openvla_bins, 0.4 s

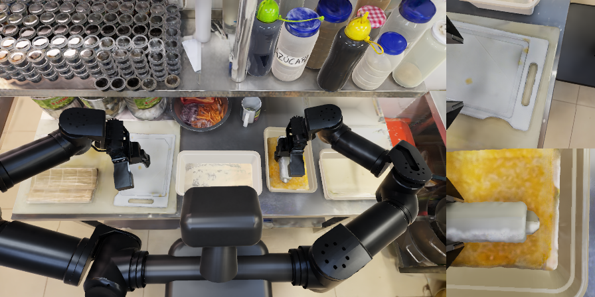R 238 37 1090, -2 42 91, -100 -2 -1, 42. L -296 57 951, -2 41 91, -98 16 -9, 66. Camera 1067, 2 -41 -91

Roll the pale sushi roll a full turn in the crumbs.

157 132 134 128 128 128 93 128 128 128 128 128 128 160
